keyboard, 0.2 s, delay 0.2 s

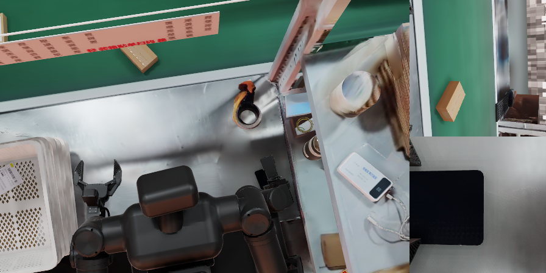R 253 1937 132, -3 99 11, 95 -1 32, 78. L -361 1729 226, -3 25 97, 100 1 3, 108. Camera 1992, 0 99 17, 100 0 0

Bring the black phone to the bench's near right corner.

R> x42
